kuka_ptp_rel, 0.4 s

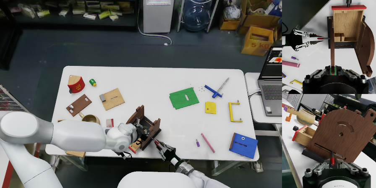R joints -50 39 -36 93 4 16 20, 424 -64 41, 72 65 -22, 66 -56 49, 17. L joints -49 -56 99 -122 56 -13 36, 437 -14 212, 43 -38 -82, 66 75 0, 13. Camera 48 -13 1338, 46 3 -89, 3 -100 -2

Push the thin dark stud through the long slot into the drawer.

R: PTP_REL {A1 -0.78, A2 -1.36, A3 -0.02, A4 1.12, A5 -0.13, A6 0.40, A7 0.68}
R: GRIP(18.2)
L: GRIP(12.5)
